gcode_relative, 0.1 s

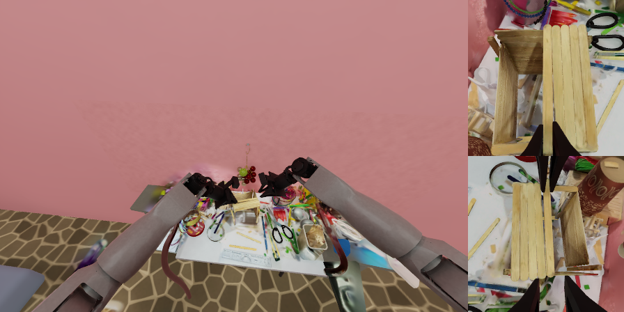R 595 -59 172, 4 64 -77, 97 16 18, 20. L 580 58 138, 13 -69 -71, -98 -19 0, 8. Base. Camera 157 58 755, 76 0 -65, 1 -100 0

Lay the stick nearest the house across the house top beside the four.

T1 G91 G1 X0.0 Y0.0 Z0.0 A0.0 B0.0 C0.0 S20.1
T2 G91 G1 X-0.1 Y-0.4 Z-0.4 A0.0 B0.0 C0.0 S4.3
